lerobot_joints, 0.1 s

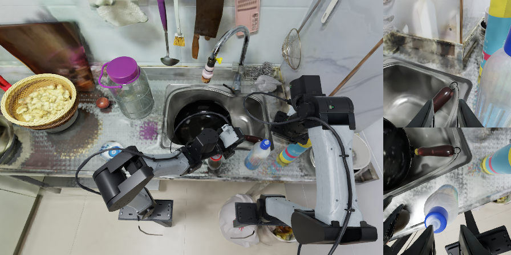R joints 2 71 92 -94 3 25, 210 -232 276, 29 -3 -96, -38 -92 -8, 23. L joints -52 87 35 39 10 6, 247 -131 165, 46 -86 -23, -89 -46 -6, 21. Camera -99 35 845, 49 3 -87, 4 -100 -1
{"right_j1.pos": 1.5, "right_j2.pos": 70.7, "right_j3.pos": 92.2, "right_j4.pos": -94.5, "right_j5.pos": 2.5, "right_j6.pos": 24.5, "right_grip.pos": 23, "left_j1.pos": -52.0, "left_j2.pos": 86.7, "left_j3.pos": 34.9, "left_j4.pos": 38.5, "left_j5.pos": 9.9, "left_j6.pos": 5.7, "left_grip.pos": 22}

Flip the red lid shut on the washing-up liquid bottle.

{"right_j1.pos": -15.7, "right_j2.pos": 69.9, "right_j3.pos": 98.1, "right_j4.pos": -94.4, "right_j5.pos": -2.7, "right_j6.pos": -0.9, "right_grip.pos": 3, "left_j1.pos": -40.0, "left_j2.pos": 111.0, "left_j3.pos": 62.2, "left_j4.pos": 28.1, "left_j5.pos": 52.1, "left_j6.pos": 18.0, "left_grip.pos": 22}
